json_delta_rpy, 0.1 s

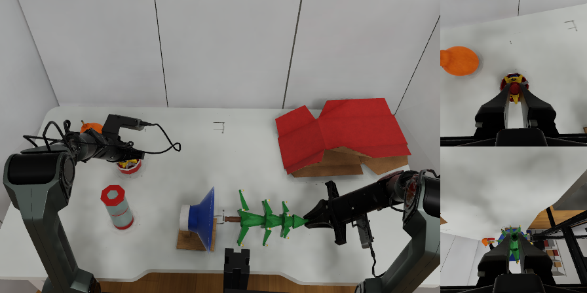R 222 -209 97, -1 71 -70, -100 1 3, 13. L 437 298 85, 53 -13 -84, -22 -97 1, 17. Camera -235 9 980, 62 1 -79, 2 -100 0

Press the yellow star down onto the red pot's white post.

{"right": {"grip": 0.00}, "left": {"position": {"x": 0.1, "y": -0.2, "z": -2.4}, "grip": 0.00}}
